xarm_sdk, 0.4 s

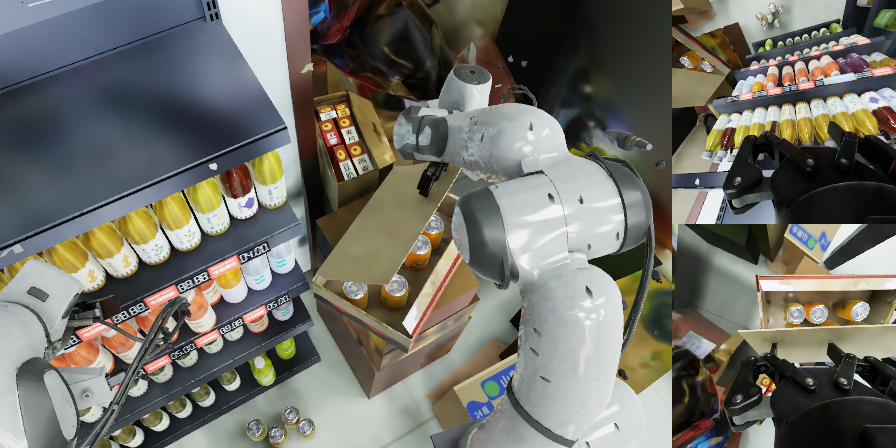R 592 -376 -389, -1 5 -100, -63 78 5, 89. L 349 333 -76, 49 -1 -87, 1 100 0, 89. Camera -12 47 660, 47 -14 -87, -29 -96 0
right.set_servo_cartesian([591.6, -375.8, -389.0, 177.2, 1.5, -141.2])
right.set_gripper_position(847)
left.set_servo_cartesian([348.8, 333.2, -75.7, -179.9, 29.1, 179.3])
left.set_gripper_position(850)

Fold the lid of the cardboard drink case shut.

right.set_servo_cartesian([557.3, -400.9, -442.9, 178.8, -0.6, -139.3])
